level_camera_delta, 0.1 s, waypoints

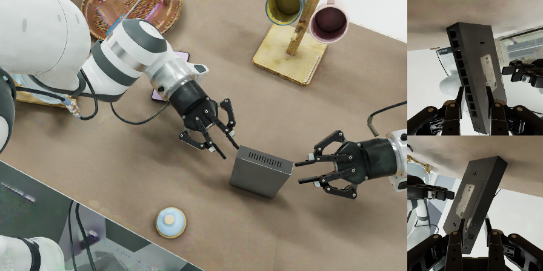R 197 642 203, -96 24 -13, 21 38 -90, 30. L 52 660 258, 61 17 -78, 79 -24 57, 30. Camera 760, 0 92 40, 100 0 0

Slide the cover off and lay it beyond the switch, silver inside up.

R509466482512503503499 L489496499488478500499
